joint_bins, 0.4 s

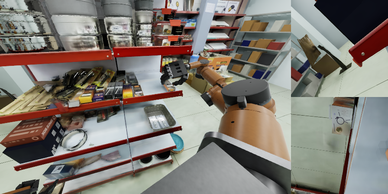R joints 150 -32 76 30 -54 92 -122, 680 -579 43, 43 -15 -89, -69 -69 -21, 67, tips -95 -68 154, -119 -142 151, -90 -157 152, -38 -91 42, -19 -109 35. L joints -74 -79 -148 83 -71 -107 9, 576 519 -344, 86 33 -38, 31 -94 -10, 151, tips -95 46 167, -183 208 114, -159 232 111, -37 91 42, -19 109 34. Torso joints 521. Base. Head -28 34. Camera 82 -26 426, 73 -39 -56, -47 -88 0

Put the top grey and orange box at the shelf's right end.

134 134 125 100 127 148 111 112 128 128 128 128 128 128 128 128 128 128 128 128 128 128 128 128 128 128 128 128 128 128 255 128 128 128 128 128 128 128 128 128 128 128 128 128 128 128 128 128 128 128 128 128
